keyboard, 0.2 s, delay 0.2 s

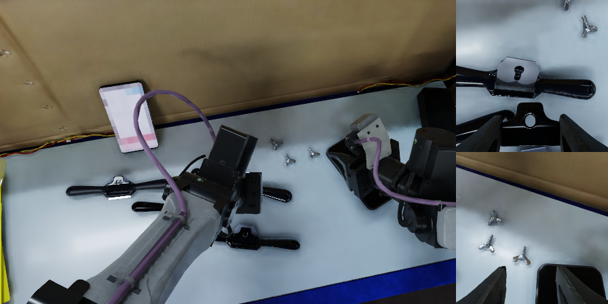R 215 659 303, -50 54 67, 80 0 60, 37. L 25 672 230, 26 89 36, 97 -23 -12, 44. Camera 739, 0 91 42, 100 0 0

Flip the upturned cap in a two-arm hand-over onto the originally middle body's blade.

R> x1 L> f6 i3 e2 j3 x5
